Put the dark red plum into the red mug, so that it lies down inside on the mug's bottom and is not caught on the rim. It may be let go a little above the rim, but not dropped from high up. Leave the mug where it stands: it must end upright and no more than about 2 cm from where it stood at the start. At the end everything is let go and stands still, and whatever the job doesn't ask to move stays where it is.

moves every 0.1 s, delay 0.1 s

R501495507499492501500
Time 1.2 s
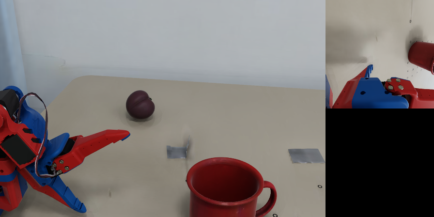C526 R480586348552586498415552508116

R502493514497484503500
R503491522499480505495
R504490527500480505495
R504491529500480504493
R504492529500480503500
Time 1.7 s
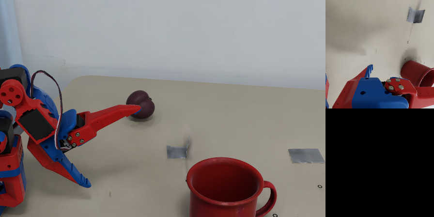C526 R481580359545589512414546479110

R504494529499481504495
R504496530498481504500
R504497530497481503495
R504498530497481503500
R505498530496481502495
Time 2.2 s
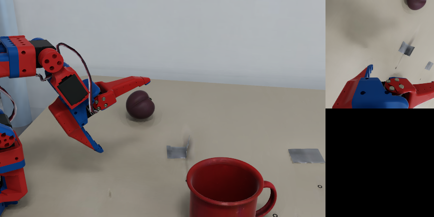C526 R483577374535591523423541451103

R504499530495480501500
R504500530495480501494
R504501531495480501500
R505501531495481501495
R504502530494481501500
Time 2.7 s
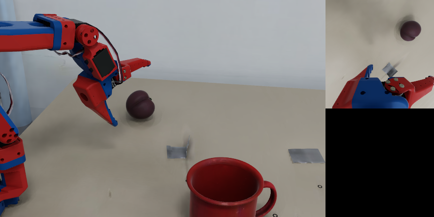C526 R487575392526593527447537424095

R502504529494480501495
R502504528494481500500
R501504516496488501500
R501505515496490501500
R500505517495488500500
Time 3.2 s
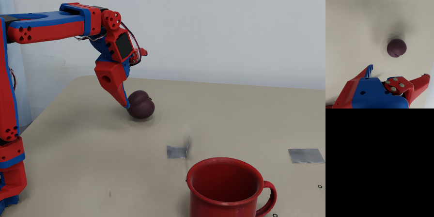C526 R488575403521594527466533412092

R500505517496487500500
R500504510497492501500
R499505508497493501494
R499505509497492501494
R499505508497493501500
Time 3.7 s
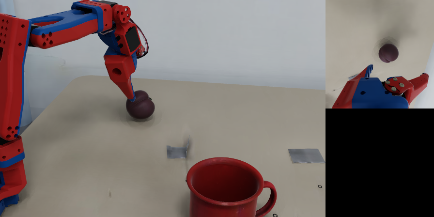C526 R489575409519595526480529407087

R498505507497493501500
R498505507497493501500
R499505507497494501500
R499505507497494501500
R498505504498495500500
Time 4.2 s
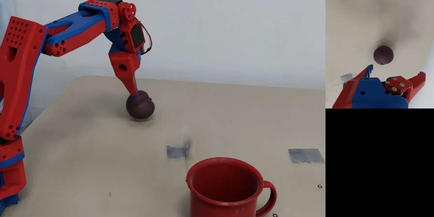C526 R490575413517595525488527404086

R497505501499497501500
R498503500
R498503500
R498503501
R498504500
R498503500
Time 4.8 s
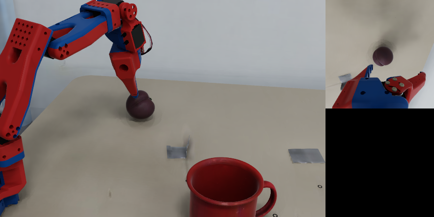C526 R489576413516596524490526404086

R499502500
hold
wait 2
R500509502
R500517503
R499514501
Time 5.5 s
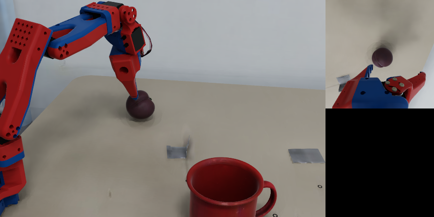C526 R489579414516596525491526404086

R500512500
R501512501
R500514501
R500511501
R500508500
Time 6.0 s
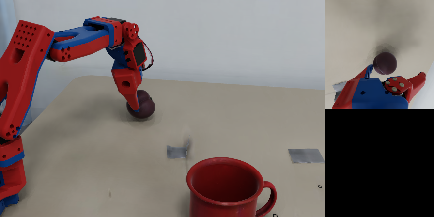C526 R490585415516596525491526404086

R500507500499501501487
R500508500499501501487
R501508501500500500492
R501506501
R500504500500501500460
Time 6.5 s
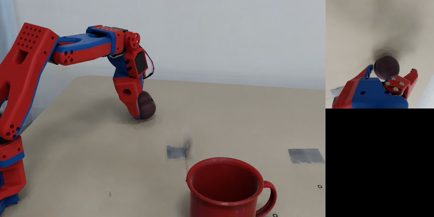C526 R490588415516596524491526404074

R500502499500501500460
R500501499500500500460
R500501499500500500460
R500501499499501501460
R500501499499501501460
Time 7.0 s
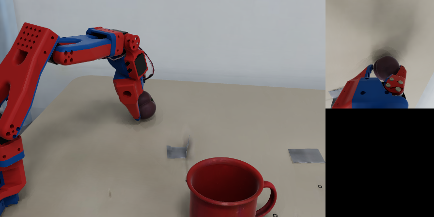C526 R490588415516596525491526404053

R500502499
hold
hold
hold
hold
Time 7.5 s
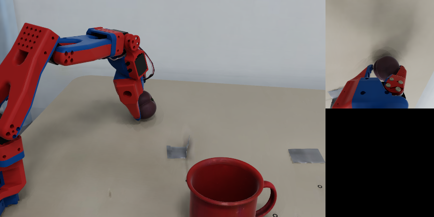C526 R490588416516595525491527404053

R501486494500500499490
R503472488501500498490
R510459478503500494490
R516455467502501493490
R516465465501502494490
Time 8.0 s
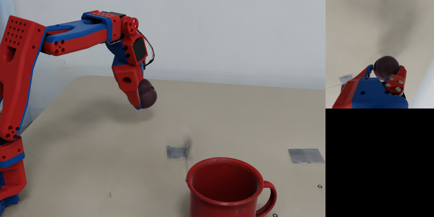C526 R492576407519595524493525404053

R514475470501501494490
R512480469499501494490
R508485480501501495490
R509488479500502496490
R512487471498501495490
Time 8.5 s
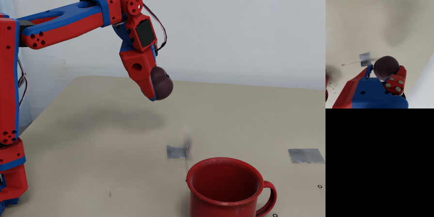C526 R498568394526594522494524403053

R514485466498502494490
R508489478499501495490
R508492478498501495490
R511492470497501494490
R513490465497502494490
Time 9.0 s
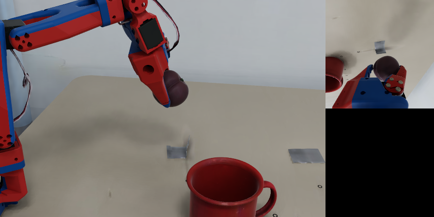C526 R505565377533593515493518402053

R509492478498501495490
R509493477497501495490
R512493469496501494490
R514492465496503494490
R510492478497502495490
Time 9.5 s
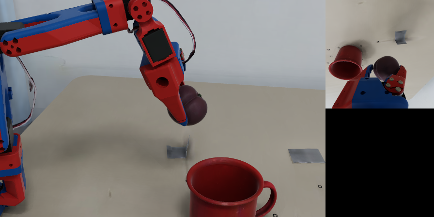C526 R510563364538592508492512401053

R510495477497501496490
R512497470495501496490
R512497467495502496490
R510496477496501496490
R509496481497501496490
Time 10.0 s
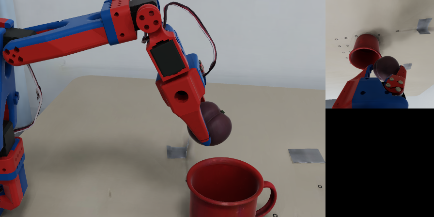C526 R515564351541591501491505401053

R508497482497501496490
R506497484497501496490
R506496487498501497490
R506495489498501496490
R505496490498500497490
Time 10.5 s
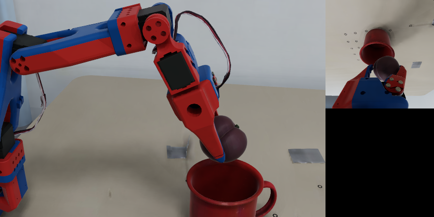C526 R517565345542591497490501401053

R504496491498500497490
R504496491498501497490
R504495491498501497490
R504495492498501497490
R502495495499500497490
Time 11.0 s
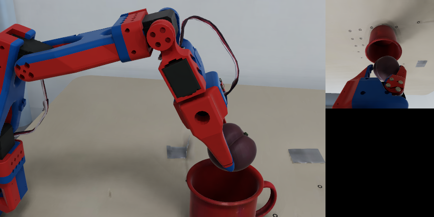C526 R519565341543590495490499401053

R501495497
R501496498
R501496498
R501496498
R501495498
R500497499
R500497499
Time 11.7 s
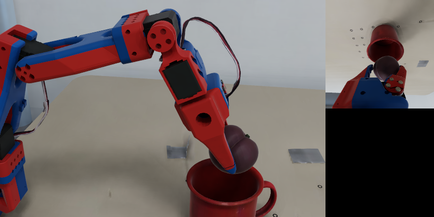C526 R519564341544590494490499401053

R500497500
hold
hold
hold
hold
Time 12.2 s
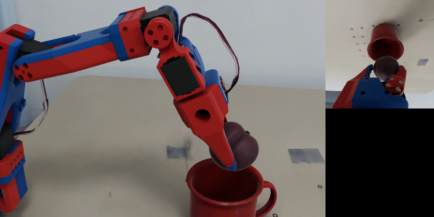C526 R519564341544590494490499401053

R498508499
R495517499
R495517500
R498513500
R500507500500500500516
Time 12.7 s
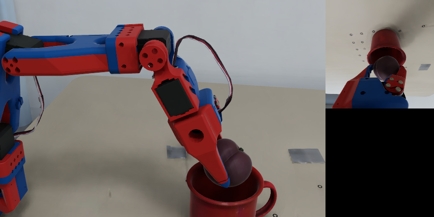C526 R518570340544590494489498401053

R500502500500500500516
R500500500500500499513
R500500500
hold
hold
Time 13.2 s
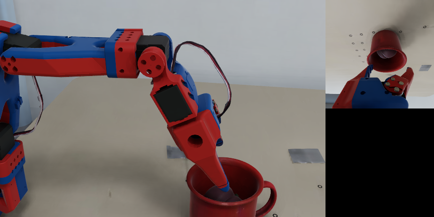C526 R518570340545589494489498401067

hold
R497488501
R493475502
R483469503
R475471505
R483483503
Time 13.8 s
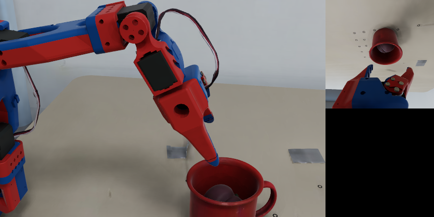C526 R512559341546588493489498401067

R495496501
R498502501
R498502501
R498502501
R499502501
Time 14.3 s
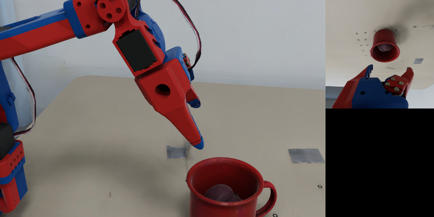C526 R511558341547588493489498401067

hold
hold
hold
hold
hold
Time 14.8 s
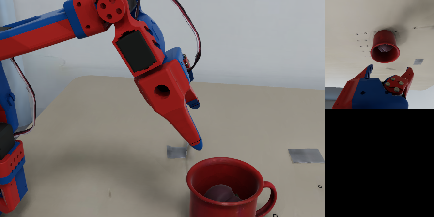C526 R510558341547588493489498401067

hold
hold
hold
hold
hold
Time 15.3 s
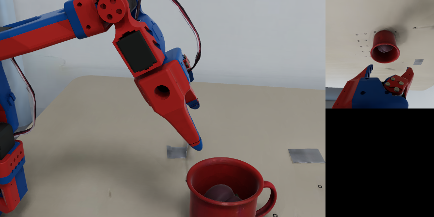C526 R510558341546588493489498401067

hold
hold
hold
hold
hold
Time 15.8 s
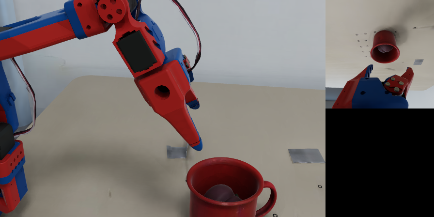C526 R510558341546588493489498401067

done
